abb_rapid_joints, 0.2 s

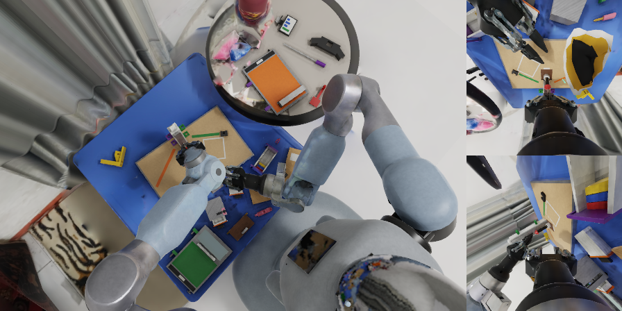R joints -5 61 -105 98 -153 17 -72, 409 6 91, 85 49 -21, -41 34 -85, 39. L joints -27 -70 91 -95 46 0 53, 531 -1 115, 50 -9 -86, 19 98 1, 6. Camera 267 52 1304, 10 -11 -99, -73 -69 0
T_ROB_R: MoveAbsJ [-4.9,61.1,-104.7,97.8,-152.8,16.5,-72.4], vmax, fine, tool0;
T_ROB_R: g_MoveTo 38.9;
T_ROB_L: MoveAbsJ [-27.1,-69.7,90.7,-95.1,45.7,-0.3,52.7], vmax, fine, tool0;
T_ROB_L: g_MoveTo 5.5;

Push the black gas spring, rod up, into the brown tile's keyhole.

T_ROB_L: MoveAbsJ [-26.7,-70.0,90.9,-94.8,46.0,0.0,52.4], vmax, fine, tool0;
T_ROB_L: g_MoveTo 0.0;
